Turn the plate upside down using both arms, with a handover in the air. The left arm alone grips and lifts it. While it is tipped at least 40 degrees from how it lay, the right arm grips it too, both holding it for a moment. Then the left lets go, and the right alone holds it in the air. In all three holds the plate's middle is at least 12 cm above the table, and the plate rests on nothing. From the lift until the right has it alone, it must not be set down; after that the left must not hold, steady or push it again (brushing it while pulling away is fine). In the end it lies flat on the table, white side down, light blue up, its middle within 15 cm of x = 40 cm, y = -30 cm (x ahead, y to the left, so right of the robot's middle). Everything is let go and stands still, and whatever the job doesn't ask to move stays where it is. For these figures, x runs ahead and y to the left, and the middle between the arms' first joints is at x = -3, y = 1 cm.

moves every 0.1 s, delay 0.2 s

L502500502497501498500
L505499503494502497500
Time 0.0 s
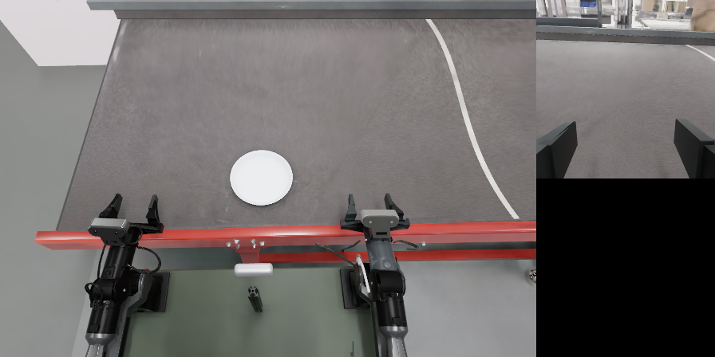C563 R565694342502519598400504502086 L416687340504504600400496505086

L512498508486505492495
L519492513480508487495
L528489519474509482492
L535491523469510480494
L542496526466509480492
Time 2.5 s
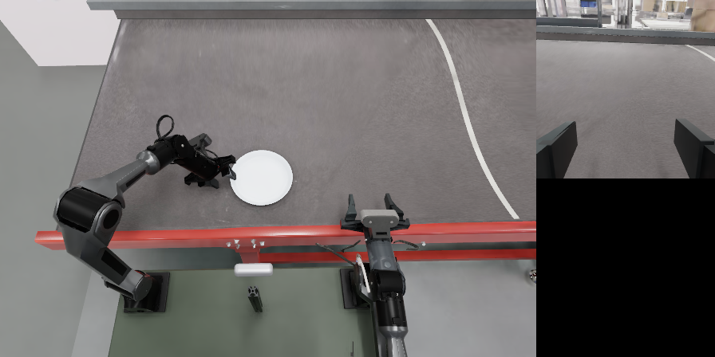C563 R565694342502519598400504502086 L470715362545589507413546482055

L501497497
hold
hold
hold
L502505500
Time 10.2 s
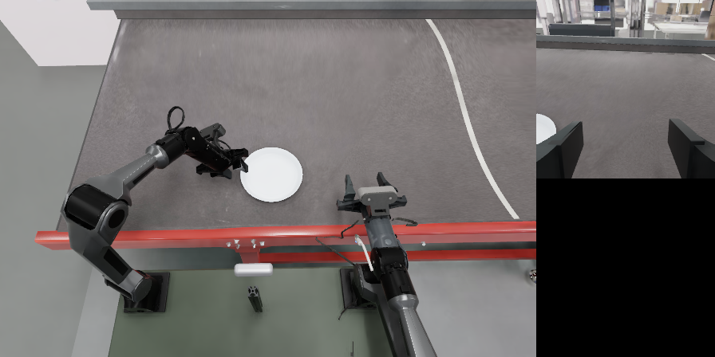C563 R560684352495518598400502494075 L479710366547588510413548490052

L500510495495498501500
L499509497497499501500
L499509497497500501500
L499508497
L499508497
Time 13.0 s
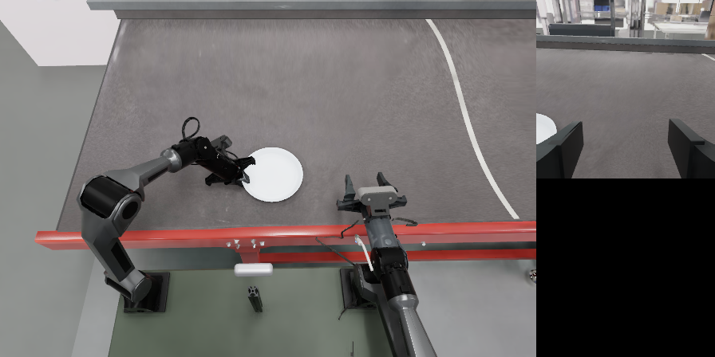C563 R560684352495518598400502494075 L483722365547588506413547483008

L500504500500500501493
L501504500500500501493
L501504500
L501503500
L501503500
L501504500
L501504500
L501503500
L501504500
L501504500
L500500500
L499496501
L500491501
L500487500
L500482500
L499478500
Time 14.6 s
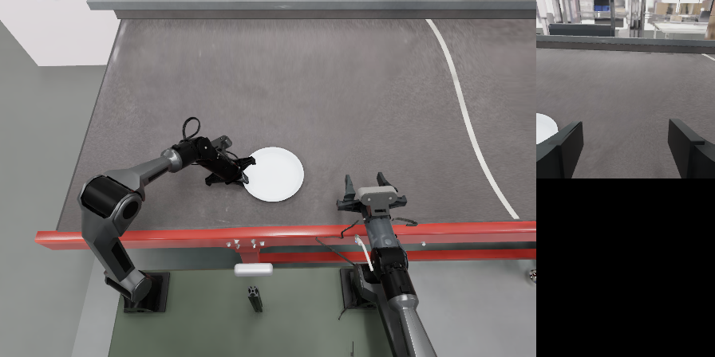C563 R560684352495518598400502494075 L483721365546589506413546482008

L499477500
L499478500
L499481501
L500482502503501499493
L500483502503501499493
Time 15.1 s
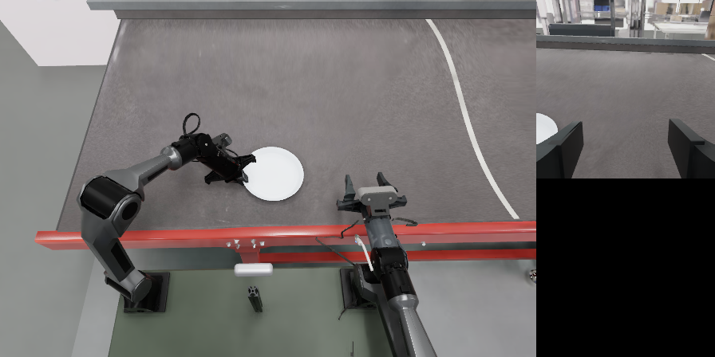C563 R560684352495518598400502494075 L483719365545589504413545481007

L500483502503501498493
L501484502503501498493
L501484502503501498493
L501486503503501499493
L501490503
L500495502
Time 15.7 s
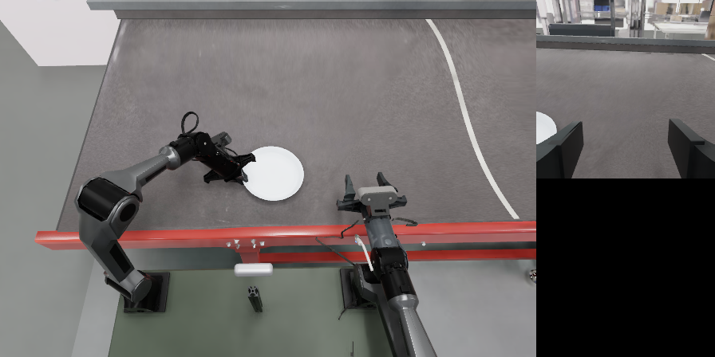C563 R560684352495518598400502494075 L483716365545589505413546483007

hold
hold
hold
R500500500500500500488 L500494502
R500500500500500500488 L499487503501501500493
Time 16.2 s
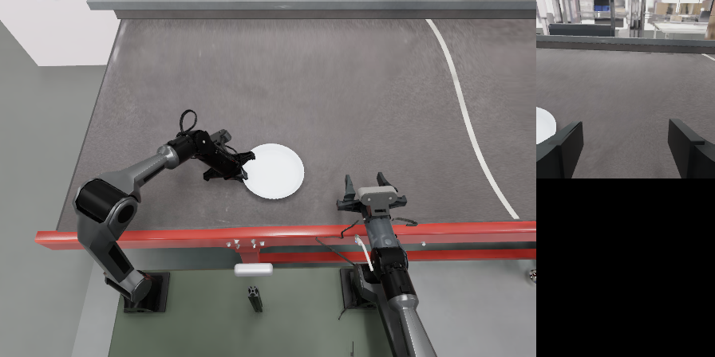C563 R560684352495518598400502494072 L483715365546589506413546484007

R500500500500500500494 L496473512509508500493
L492462520517514500493
R499496503501499500500 L490457531526521500493
R498493506 L489456538531526501493
R492483515503497501500 L491460541534528501493
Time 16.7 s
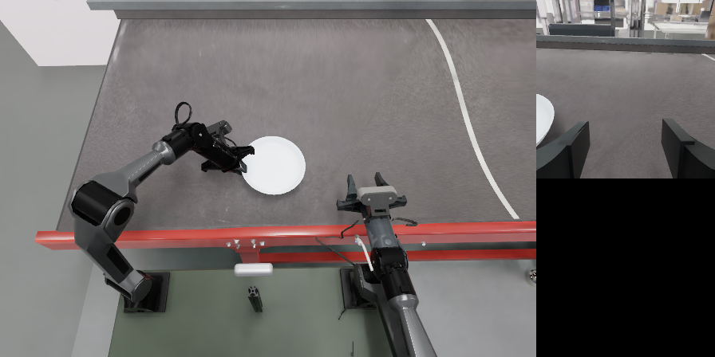C563 R560684352495518598400502494064 L482704370547587512412548503007

R486476523505494502500 L493463542535529501494
R475472530506490504500 L496464541536529500493
R467472533506486505500 L500464542536529499494
R458478532503481507500 L503467541536528498494
R452485529501478509500 L504469541535527498494
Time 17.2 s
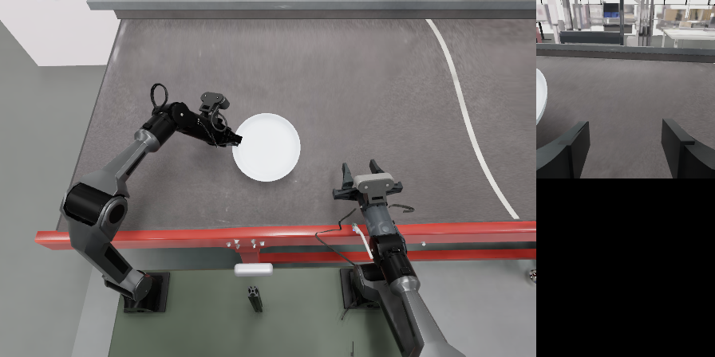C563 R554677361486514598401500486064 L478690385556578528426532559007

R447495523496476510500 L505472537533524497494
R447502519494476511500 L506473532531522496494
R451508513490477512500 L506477526526519496494
R453511507489477512500 L506478522523516496494
R462512502488481510500 L506481516517512496494
